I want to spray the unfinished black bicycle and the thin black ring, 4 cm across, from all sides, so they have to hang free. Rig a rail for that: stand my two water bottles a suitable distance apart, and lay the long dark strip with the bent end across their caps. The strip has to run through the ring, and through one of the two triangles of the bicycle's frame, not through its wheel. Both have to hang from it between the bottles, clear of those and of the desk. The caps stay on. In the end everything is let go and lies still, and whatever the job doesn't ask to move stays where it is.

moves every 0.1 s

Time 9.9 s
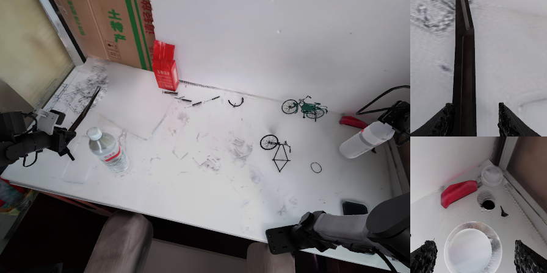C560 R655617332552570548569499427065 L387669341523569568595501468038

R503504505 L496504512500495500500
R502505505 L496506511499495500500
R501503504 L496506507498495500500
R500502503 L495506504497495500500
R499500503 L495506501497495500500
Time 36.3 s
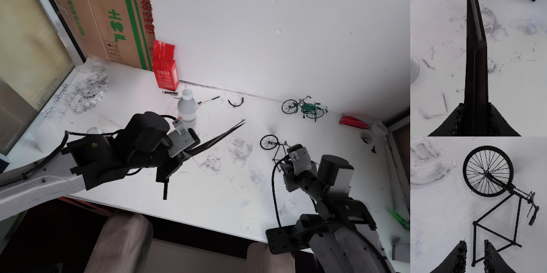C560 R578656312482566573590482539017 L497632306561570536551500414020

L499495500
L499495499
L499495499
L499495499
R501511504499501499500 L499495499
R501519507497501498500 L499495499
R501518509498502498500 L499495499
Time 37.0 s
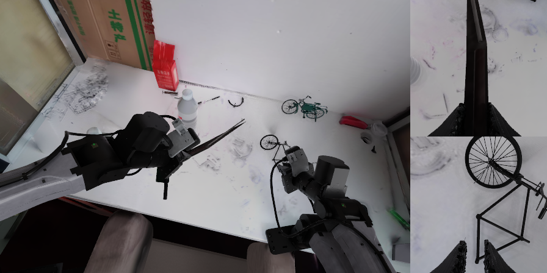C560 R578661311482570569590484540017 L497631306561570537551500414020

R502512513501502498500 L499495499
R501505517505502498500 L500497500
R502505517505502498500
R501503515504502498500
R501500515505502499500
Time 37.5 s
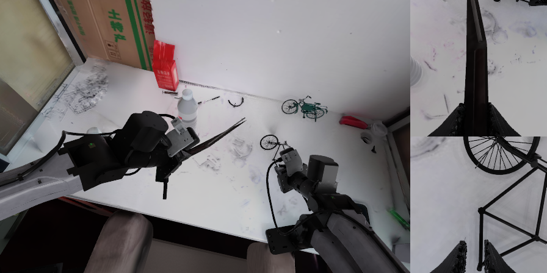C560 R578668312483573566590485540017 L497630306562569537551500414020

R501498515506502499500
R501500514506501499500
R501501513505501499500
R500501513505501499500
R500499511505501499500
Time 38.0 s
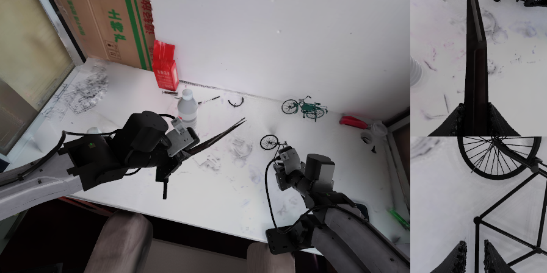C560 R578670315484572568591484539017 L497630306562569537551500414020

R500499508504501499500
R501499505503501499500
R500499504
R500499504
R500499504
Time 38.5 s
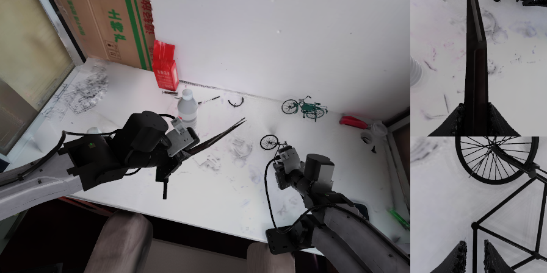C560 R578670316484570569591483539017 L497630306562569537551500414020

R501499503
R501499502
hold
hold
hold
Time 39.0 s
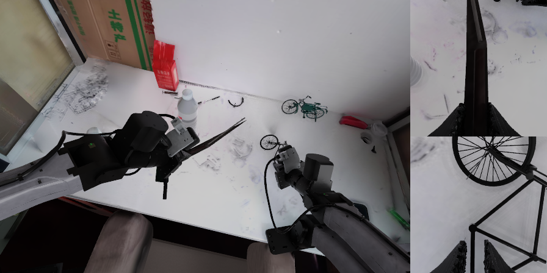C560 R578670316485570570591482538017 L497630306562569537551500414020

R500500501500500500483
R500500501500500500483
R499499500
R499500500
hold
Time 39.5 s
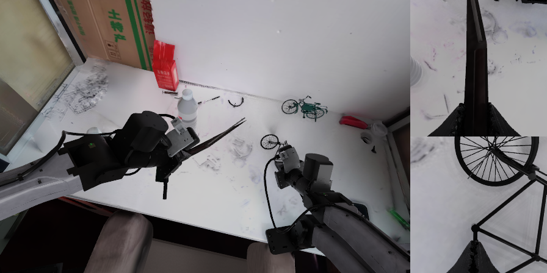C560 R578670317485570570591482537002 L497630306562569537551500414020

R500502499
R500493499
R500486499
R500478498
R500468500
R500457501
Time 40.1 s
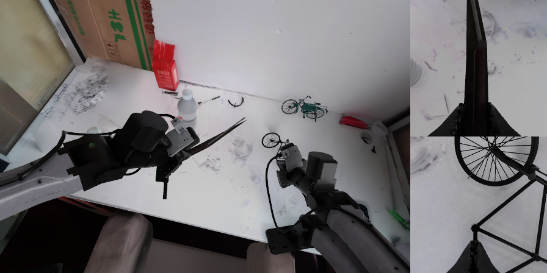C560 R578664317485569571591482537002 L497630306562569537551500414020

R501454498
R501469495497500500499
R501485493496500499499
R501498492495500499499
R502497495
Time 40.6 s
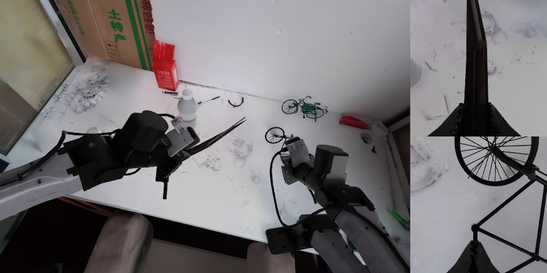C560 R578656316485570569591482538002 L497630306562569537551500414020

R501493499
R501491501
R501490502
R501492503
R501495502
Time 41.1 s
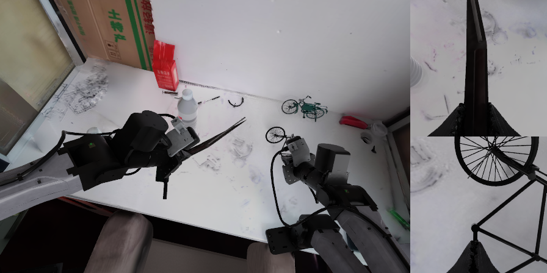C560 R578654316485571569591483538002 L497630306562569537551500414020

R501498501
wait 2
R499498501500500501499
R498494502499501503499
R495490504496502506499
R492486506493505511499
R488483507489508516499
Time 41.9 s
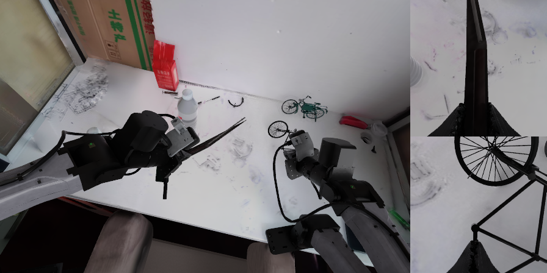C560 R578648318485571569593485535002 L497630306562569537551500414020

R484484507484510520499
R479483507481512524499
R475481508478514527499
R471481508475516529499
R469481509472519530499
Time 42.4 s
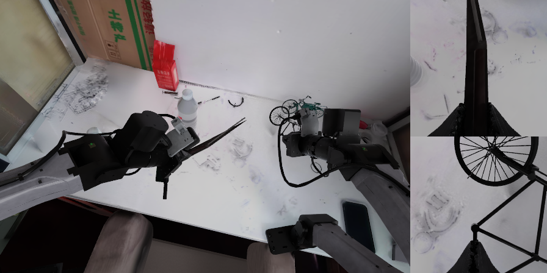C560 R573636326477579557597514519002 L497630306562569537551500414020

R467482510469521530499
R466485509466523530499
R466488508463525529499
R465491507462526528499
R465494506460527526499
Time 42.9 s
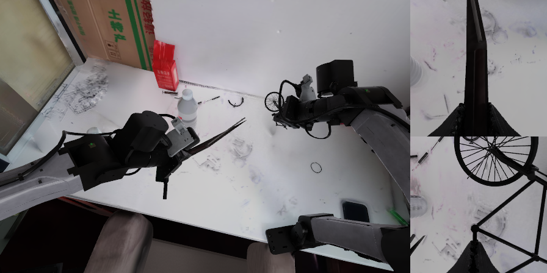C560 R562625338465585539588544483002 L497630306562569537551500414020

R465498504459527524499
R465501502458527521499
R466504500458526519499
R468506497459525516499
R471509495460524514499
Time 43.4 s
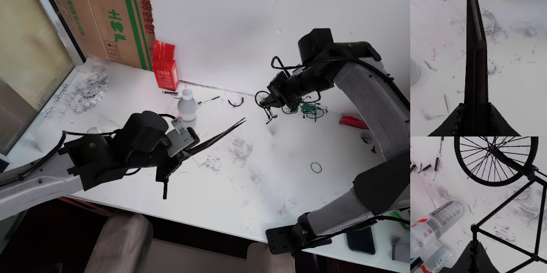C560 R552620347456587520566547442002 L497630306562569537551500414020

R473510492462522512499
R476512491464519510499
R478512489468516508499
R482513487472513507499
R485513485477510505499
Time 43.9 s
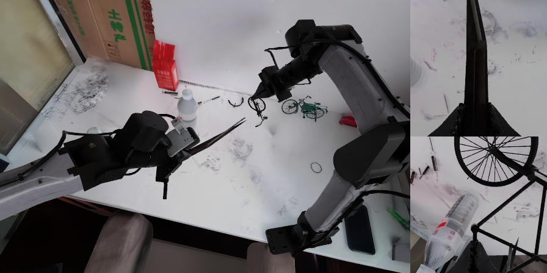C560 R546620350451587507548534419002 L497630306562569537551500414020

R489512485481506504499
R491511486484504503499
R492512487486502503499
R492513487487501503499
R492513488488501503499
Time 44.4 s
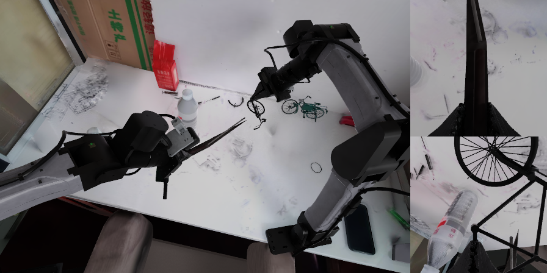C560 R544620349449586503545529415002 L497630306562569537551500414020

R493512490490500502499
R496508492493500502499
R498505494495500501499
R500503496
R501503498
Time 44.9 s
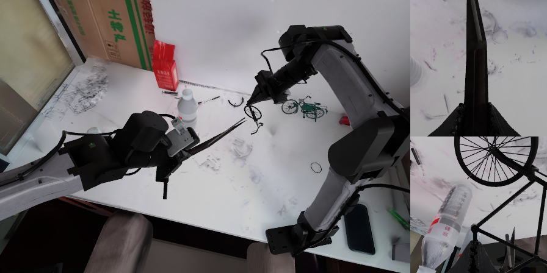C560 R543622347448585497544524413002 L497630306562569537551500414020

R501503499
R501502500
R501502500
R501502500
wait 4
R488500494501496500499
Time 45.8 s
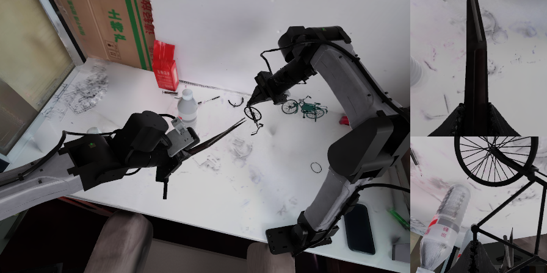C560 R543623346448585496544522413002 L497630306562569537551500414020

R475500488501492500499
R465500482501488500499
R461498480502487500499
R463498479502488500499
R466497479502488500499
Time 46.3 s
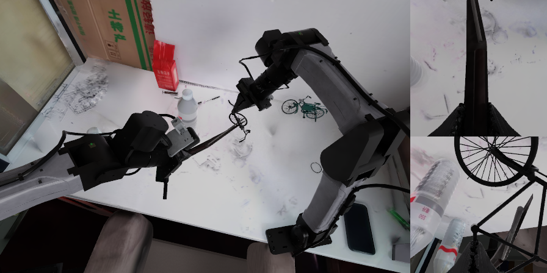C560 R529623338449585486558522421002 L497630306562569537551500414020

R467498478502489500499
R468497477502489500499
R469497477502489500499
R472497478502490501499
R480497484502493501499
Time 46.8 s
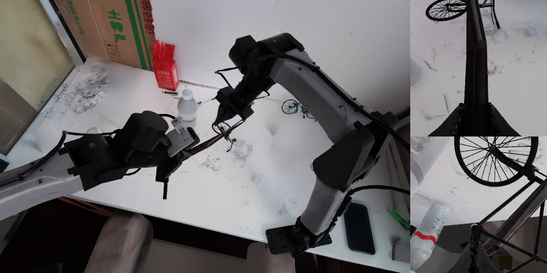C560 R517623328452585479569522431002 L497630306562569537551500414020

R484497488502494501499
R487497490502495501499
R487497490502495501499
R488497491502495501499
R489497493502496501499
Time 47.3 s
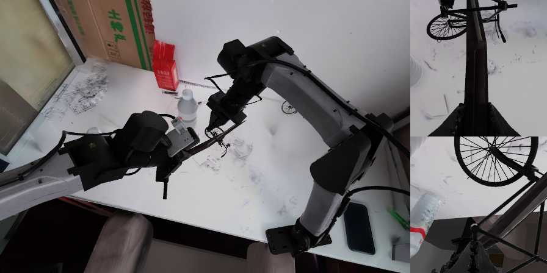C560 R511624322454585475575521437002 L497630306562569537551500414020

R491497494502497501499
R493500498
R494502501
R495505504
R494504505
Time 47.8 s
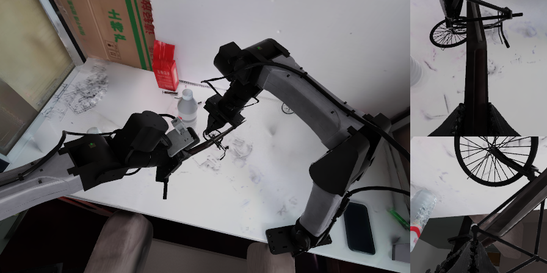C560 R510624320455585473576520438002 L497630306562569537551500414020

R494503506503500501499
R494501506504500502499
R494500506504500502499
R494499506504500502499
R494497506504500502499
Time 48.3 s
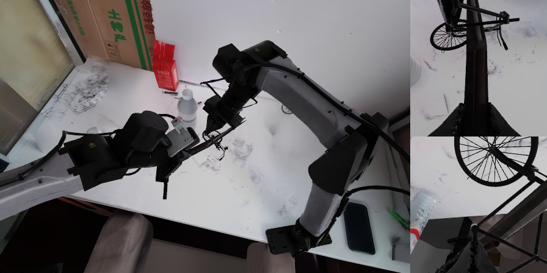C560 R510626320455585473576520438002 L497630306562569537551500414020

R496497505503500502499
R497498504
R498498503
R499498502
R500498501
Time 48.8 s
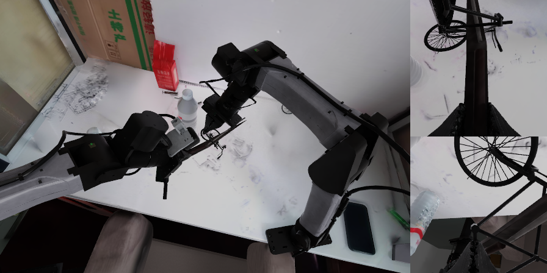C560 R509625321454585475576523439002 L497630306562569537551500414020

hold
hold
hold
hold
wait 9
R501500500500500500516
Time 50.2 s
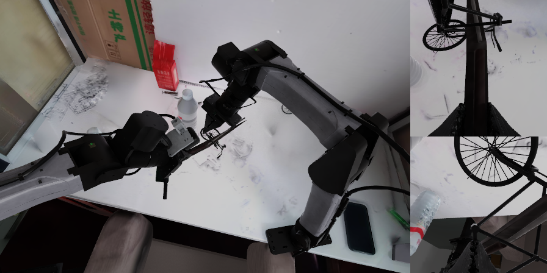C560 R508625321454585475576523439004 L497630306562569537551500414020

R501500500500500500516
R501500500500500500512
hold
hold
hold
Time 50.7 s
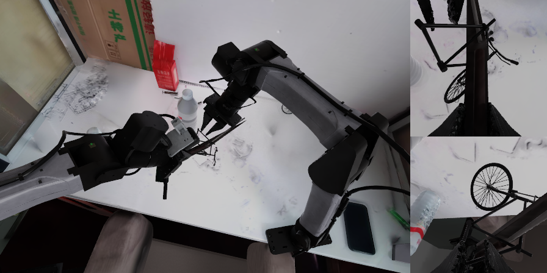C560 R508625321454585475576523439017 L497630306562570537551500414020

R510493506504501496500
R519486512508503493500
R530483519512505489500
R540485523513507486500
R536491516510506487500
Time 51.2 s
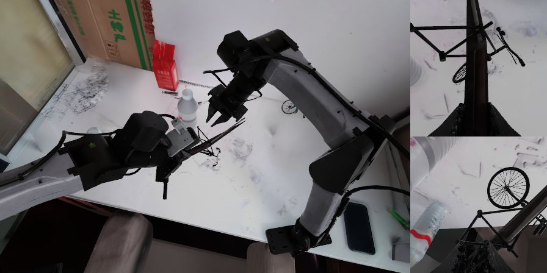C560 R513621327459590486574525438017 L497630306562570537551500414020

R539492517511506488500
R541492518512507488500
R543490520513507488500
R549491517515506487500
R552495513515504486500
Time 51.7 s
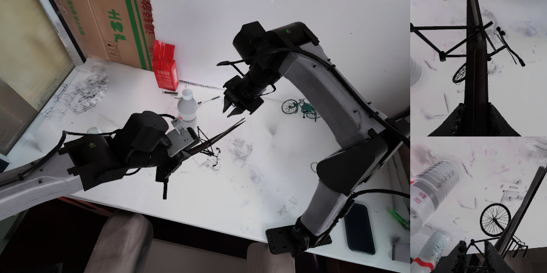C560 R524619334468595499572524434017 L497630306562570537551500414020

R549498509514503487500
R549501505515500487500
R548504501516498487500
R550506498516496486500
R537501502514497490500
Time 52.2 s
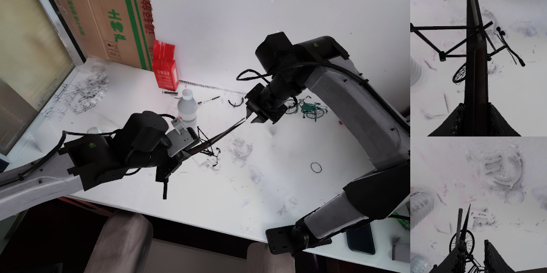C560 R543621331483598511574520436017 L497630306562570537551500414020

R536501503515496490536
R539505501515495489536
R547509495515495487518
R538503500514496490500
R537503501515496489500
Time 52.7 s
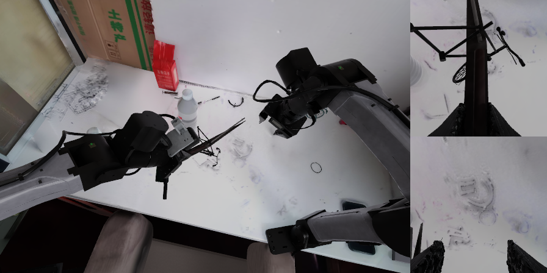C560 R557624327492597522579520442053 L497630306562570537551500414020

R539507501515495488500
R546512497514495486500
R536506501513496489500
R535506503514495489500
R537511502514495488500
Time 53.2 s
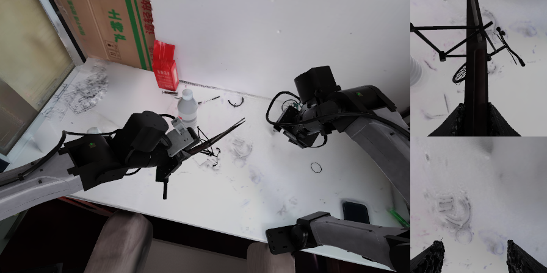C560 R569629324500595532583518448053 L497630306562570537551500414020

R544516497514495487500
R534509501512496489500
R532509504513495489500
R534512504514495488500
R541520499514495486500
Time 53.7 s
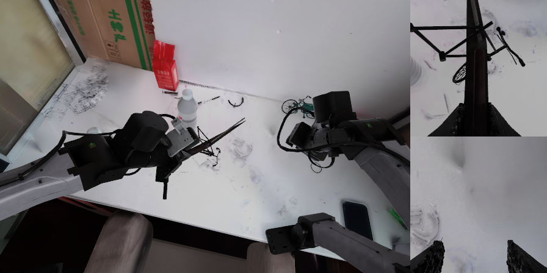C560 R582636319507591540587514452053 L497630306562570537551500414020

R532511502512496488500
R530510505513495488500
R533513506514495488500
R539521500514495487500
R529513503512495489500
